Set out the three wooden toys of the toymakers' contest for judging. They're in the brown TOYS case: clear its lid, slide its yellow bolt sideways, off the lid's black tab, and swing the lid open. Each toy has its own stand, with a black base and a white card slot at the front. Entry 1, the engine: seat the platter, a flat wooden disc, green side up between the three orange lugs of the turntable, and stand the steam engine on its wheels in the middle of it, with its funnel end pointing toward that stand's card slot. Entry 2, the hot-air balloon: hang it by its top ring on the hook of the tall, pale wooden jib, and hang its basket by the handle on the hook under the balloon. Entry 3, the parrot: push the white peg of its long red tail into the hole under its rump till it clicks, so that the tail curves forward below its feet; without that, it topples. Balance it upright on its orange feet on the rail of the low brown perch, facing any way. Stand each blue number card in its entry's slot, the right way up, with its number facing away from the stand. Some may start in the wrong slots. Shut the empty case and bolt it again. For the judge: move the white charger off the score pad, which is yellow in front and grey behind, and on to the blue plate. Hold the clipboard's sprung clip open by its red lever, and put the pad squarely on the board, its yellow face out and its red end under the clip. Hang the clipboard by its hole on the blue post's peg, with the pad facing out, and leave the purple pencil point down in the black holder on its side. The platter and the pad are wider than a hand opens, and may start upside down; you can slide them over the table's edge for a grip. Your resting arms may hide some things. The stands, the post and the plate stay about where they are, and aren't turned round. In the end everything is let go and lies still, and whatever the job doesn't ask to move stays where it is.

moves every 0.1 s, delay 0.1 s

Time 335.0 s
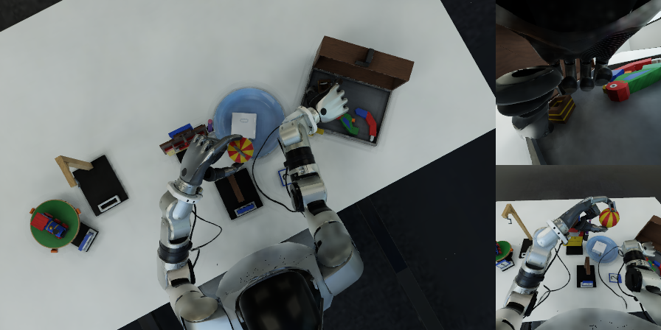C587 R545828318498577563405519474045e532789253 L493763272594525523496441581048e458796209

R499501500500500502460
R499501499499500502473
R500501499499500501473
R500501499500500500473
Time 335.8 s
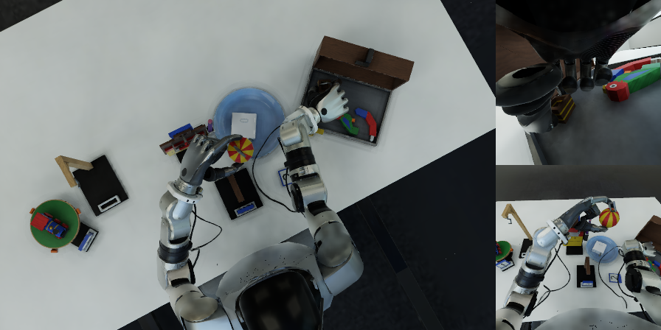C587 R545827318496577563405516474030e532790252 L493763272594525523496441581048e458796209

R498473495
R498469495
R498474495
R498480496
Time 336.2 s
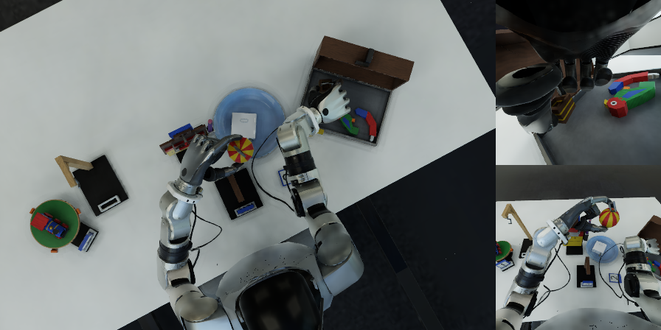C587 R544819316495577563405516474030e532792250 L493763272594525523496441581048e458796209

R501489497
R502494499
R503497500
R503498500
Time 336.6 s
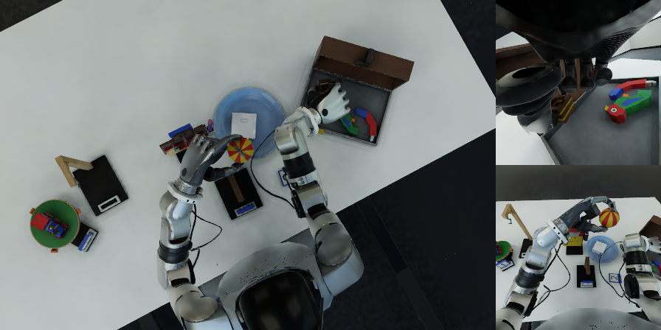C587 R544816316495577563405516473030e533792250 L493763272594525523496441581048e458796209

R503498500
R502498500
R502499500
hold
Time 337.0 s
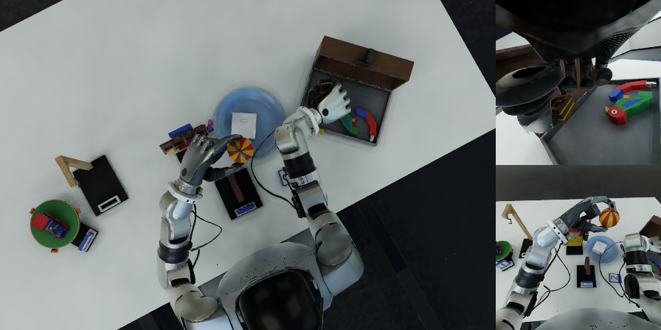C587 R544816316496577563405517474030e533792250 L493763272594525523496441581048e458796209

hold
hold
R499501500501498500490
R498502500503496500490
R496502501506490499490
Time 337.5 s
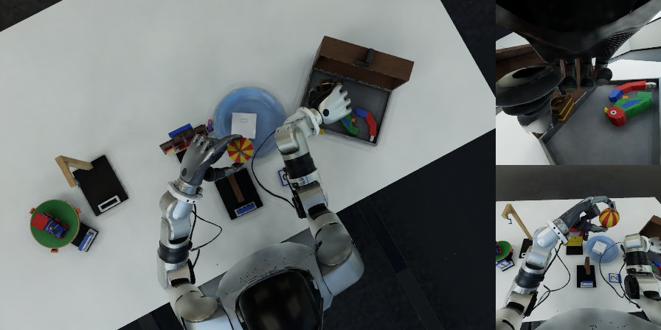C587 R545817315496577563405517473030e534793249 L493763272594525523496441581048e458796209

R493501503509485499490
R490498503511481498490
R486495503511480499490
R484490502510479499490
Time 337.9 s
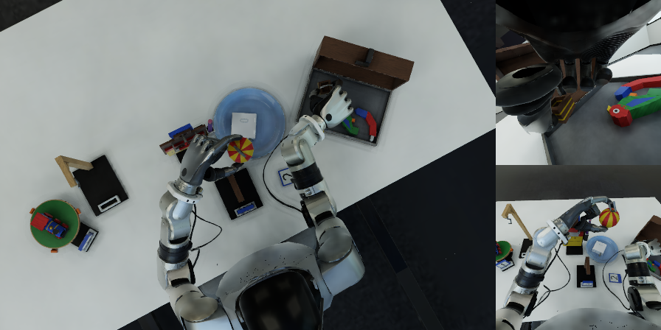C587 R544818315487572568411522460030e539797244 L493763272594525523496441581048e458796209

R484486501509478499490
R483481499508478499490
R481477497506478499490
R480471495505478500490
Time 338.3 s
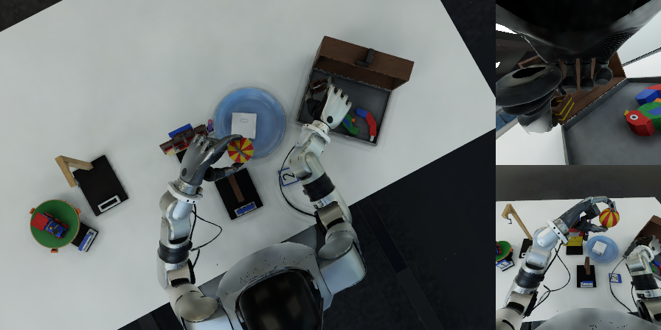C587 R539814315471566570425529441030e548799240 L493763272594525523496441581048e458796209

R480468493503478500490
R479464491502479500490
R480462490500479500490
R480459488499480500490
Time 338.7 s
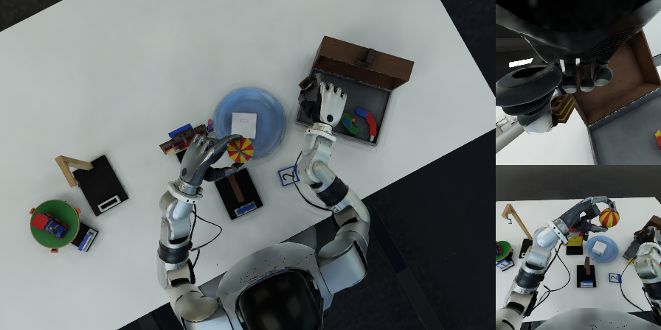C587 R532803313454564561444533424030e557797241 L493763272594525523496441581048e458796209

R480456488498480501490
R478456487497480502490
R479457487496480502490
R479458486496479502490
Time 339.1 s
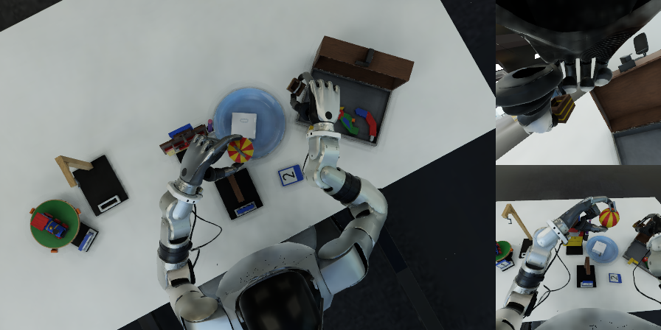C587 R524787309440565547466532412030e564789247 L493763272594525523496441581048e458796209

R480459486495480502490
R481461486496480503490e501482513
R481463486496480503490e498485512
R483469487497480503490
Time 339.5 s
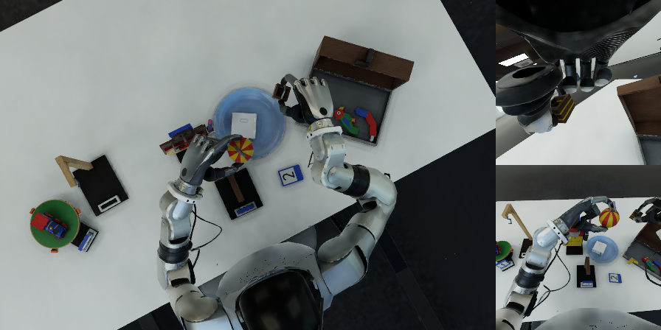C587 R515774303430567526491527404030e566780253 L493763272594525523496441581048e458796209

R484472488499480502490
R485481489499480502490
R486485490500480502490
R487493491501480501490
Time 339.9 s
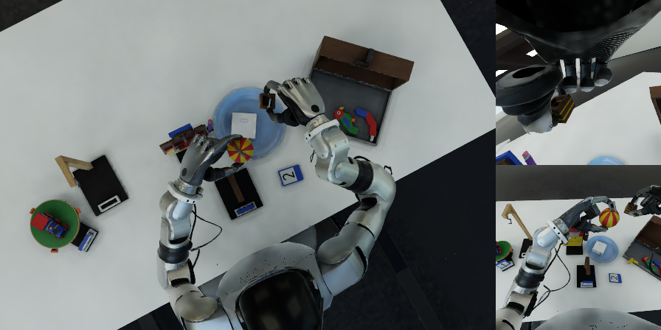C587 R508767297427568505517526405030e565778255 L493763272594525523496441581048e458796209

R487498491502479501490
R489506491503479501490
R491512493503480501490
R495507496503487502490
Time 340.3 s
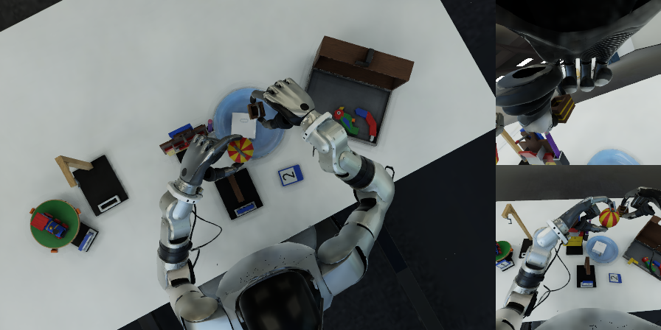C587 R503769293430570488541527413030e564779255 L493763272594525523496441581048e458796209

R497505499503490502490
R498506499503492502490
R499508500502493501490
R499505500502494502490
